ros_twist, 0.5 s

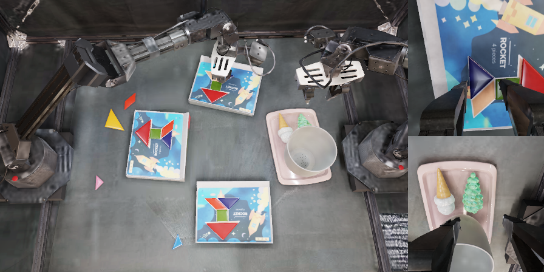R 127 -281 143, -2 -2 -100, 9 -100 2, 45. L 262 -52 43, -6 -9 -99, -97 25 4, 36. Camera -279 25 918, 37 -1 -93, -3 -100 0

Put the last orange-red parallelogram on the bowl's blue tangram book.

right_twist: {linear: {x: 0.000, y: 0.000, z: 0.000}, angular: {x: 0.00, y: 0.00, z: 0.00}}
right_gripper: {position: 0.045}
left_twist: {linear: {x: -0.020, y: 0.094, z: 0.044}, angular: {x: 0.06, y: 0.02, z: 0.34}}
left_gripper: {position: 0.035}
